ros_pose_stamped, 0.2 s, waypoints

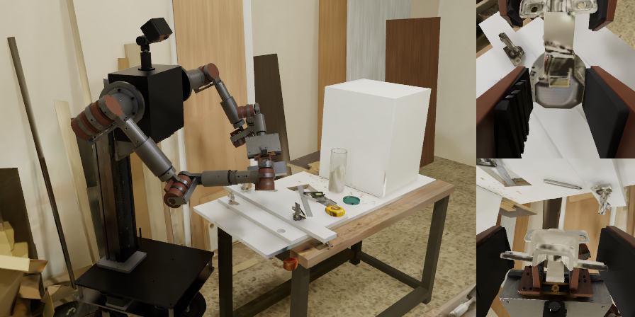R 483 2 207, -22 85 -48, -93 -33 -17, 52. L 460 62 207, 34 -60 -73, -92 -36 -14, 30. Camera 941 -1617 887, -32 88 -34, 94 34 0
right_pose: {position: {x: 0.4831, y: 0.0021, z: 0.2072}, orientation: {x: -0.727, y: 0.458, z: 0.371, w: 0.352}}
right_gripper: {position: 0.0521}
left_pose: {position: {x: 0.4597, y: 0.0621, z: 0.2073}, orientation: {x: 0.752, y: -0.545, z: 0.337, w: 0.153}}
left_gripper: {position: 0.0301}

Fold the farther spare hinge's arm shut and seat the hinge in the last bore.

right_pose: {position: {x: 0.4811, y: -0.0016, z: 0.2081}, orientation: {x: -0.681, y: 0.425, z: 0.418, w: 0.425}}
right_gripper: {position: 0.0467}
left_pose: {position: {x: 0.4611, y: 0.0566, z: 0.2186}, orientation: {x: 0.706, y: -0.565, z: 0.389, w: 0.179}}
left_gripper: {position: 0.0253}
